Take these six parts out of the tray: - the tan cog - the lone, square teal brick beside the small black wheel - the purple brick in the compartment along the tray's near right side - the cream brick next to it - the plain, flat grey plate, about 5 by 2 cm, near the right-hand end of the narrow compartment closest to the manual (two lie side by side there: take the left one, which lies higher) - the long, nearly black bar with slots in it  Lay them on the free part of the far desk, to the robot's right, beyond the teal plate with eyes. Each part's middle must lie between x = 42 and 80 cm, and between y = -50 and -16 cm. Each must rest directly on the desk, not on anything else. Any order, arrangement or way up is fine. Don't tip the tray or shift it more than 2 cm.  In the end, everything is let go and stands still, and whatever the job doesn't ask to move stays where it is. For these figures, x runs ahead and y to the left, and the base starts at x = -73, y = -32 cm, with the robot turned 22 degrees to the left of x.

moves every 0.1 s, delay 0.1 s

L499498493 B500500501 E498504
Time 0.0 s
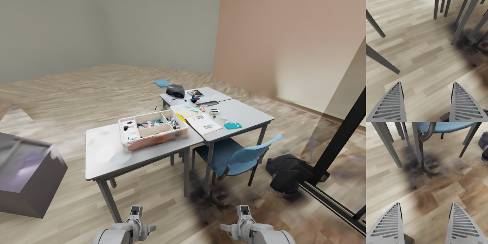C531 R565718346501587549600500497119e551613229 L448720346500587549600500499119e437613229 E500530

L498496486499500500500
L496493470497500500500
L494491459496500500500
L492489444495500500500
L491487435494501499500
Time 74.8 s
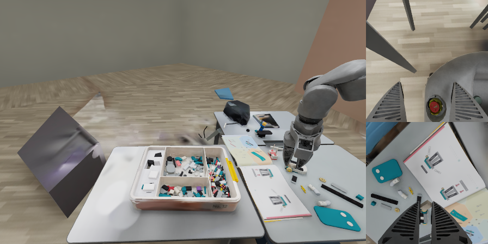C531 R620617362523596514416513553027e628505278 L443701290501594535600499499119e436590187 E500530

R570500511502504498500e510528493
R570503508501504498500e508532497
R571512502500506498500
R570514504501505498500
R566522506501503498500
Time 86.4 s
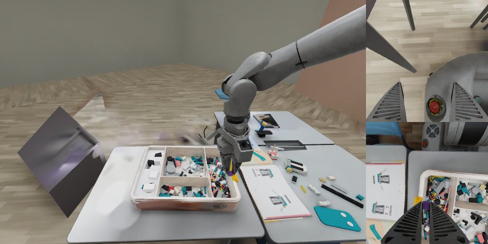C531 R553617351511599504401512489015e601497303 L443701290501594535600499499119e436590187 E500530

R570499502500493499500
R570499503500493500500
R571500504500494500500
R571501503500494500500
R572501502500494500500
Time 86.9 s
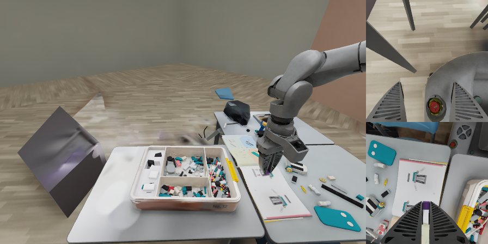C531 R589617353513599507404515475015e619503291 L443701290501594535600499499119e436590187 E500530

R570501501501495500500
R570504499500495500500
R570505498499494500500
R572506496499494500500
R577505497499494499500e511497476
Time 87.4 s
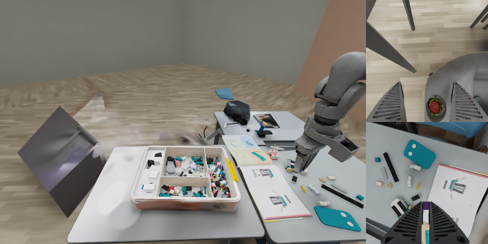C531 R624618356515598511409518463015e629515280 L443701290501594535600499499119e436590187 E500530

R584503499500493499500e508489476
R586493510503491499500e507490480
R580492513503491499500
R572498511503492499500
R569511509502494499500
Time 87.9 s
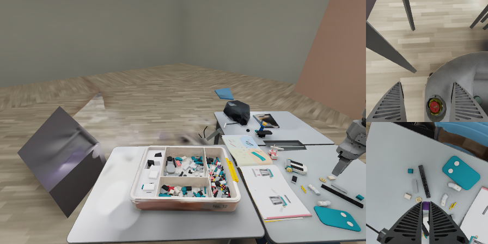C531 R662620356515598513414520452015e633515272 L443701290501594535600499499119e436590187 E500530

R568523505501495499500
R554537500499497499500
R539547497
R520546494
R510539492
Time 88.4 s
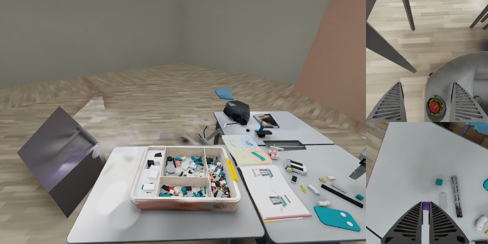C531 R688633359515598516417521448015e631526278 L443701290501594535600499499119e436590187 E500530

R503526497
R501518499
R500511500
R500507501
R500504502
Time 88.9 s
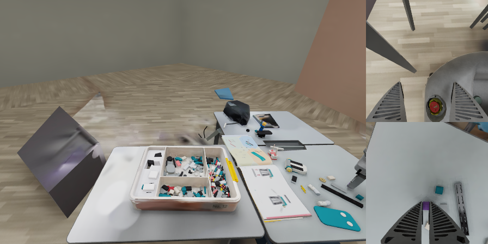C531 R689643358515598514418520447015e630533281 L443701290501594535600499499119e436590187 E500530

R500503502
R500502502501500500514
R500501502501500500512
R500500502501500500507
R500499503
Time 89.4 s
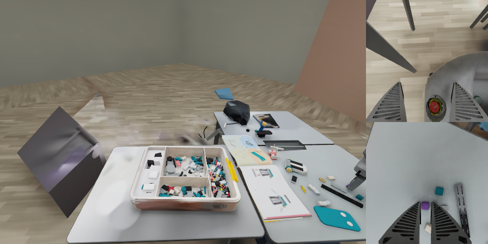C531 R690644357515598514418521447025e630534281 L443701290501594535600499499119e436590187 E500530

R500499503
R500500502
R500500502
R500500502
R500499502
R500499502
R500500502
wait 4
R499493501
R499487501
R499472499500500500517
R497462497500500500517
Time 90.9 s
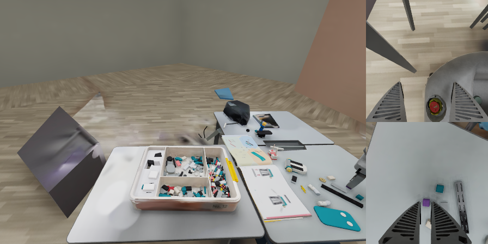C531 R689641358515598515418521447028e630531280 L443701290501594535600499499119e436590187 E500530

R491456499501501500540
R487456499501501500540
R487465499501500501540
R489473499501500501527
R493483498501500500516e504498489
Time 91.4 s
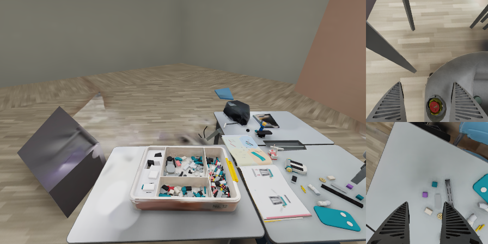C531 R685624356515598514418520447088e633521273 L443701290501594535600499499119e436590187 E500530

R495488499501500500507e503501491
R495495497
R498495497
R499496498
R500497498
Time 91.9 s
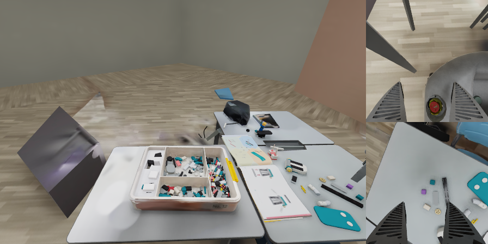C531 R682619355515598515418521447099e634519270 L443701290501594535600499499119e436590187 E500530

R501499497
R501500497
R501500498
R502500498
R502500498
R501500498
R501500498
R501500498
R501500498
R501500498
R501500498
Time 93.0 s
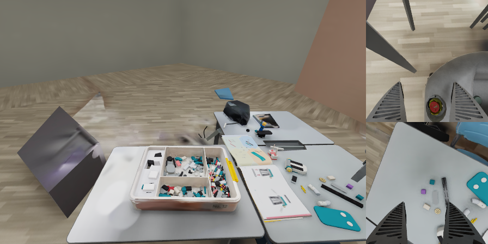C531 R682619355515598515418521447099e634519270 L443701290501594535600499499119e436590187 E500530

R501499499
hold
hold
hold
hold
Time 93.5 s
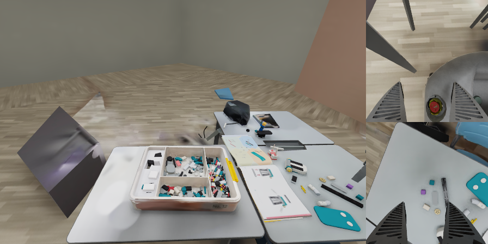C531 R682619355515598515418521447099e634519269 L443701290501594535600499499119e436590187 E500530

hold
hold
hold
hold
hold
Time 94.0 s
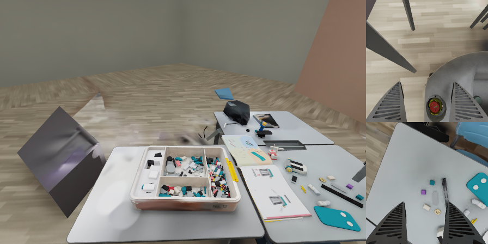C531 R682619355515598515418521447099e634519270 L443701290501594535600499499119e436590187 E500530

hold
hold
hold
hold
hold
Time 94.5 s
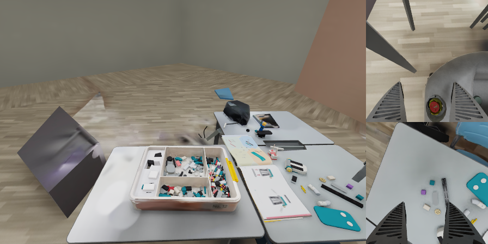C531 R682619355515598515418521447099e634519270 L443701290501594535600499499119e436590187 E500530

done
